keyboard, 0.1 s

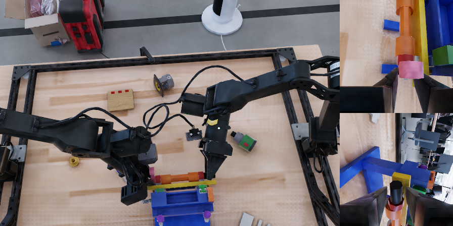R 96 783 199, -18 37 -91, 3 -92 -39, 26. L -59 781 186, 52 83 -22, 8 -30 -95, 20. Camera 904, -1 90 44, 100 1 0

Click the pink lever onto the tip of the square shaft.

R> d1 r2 w7 L> x20
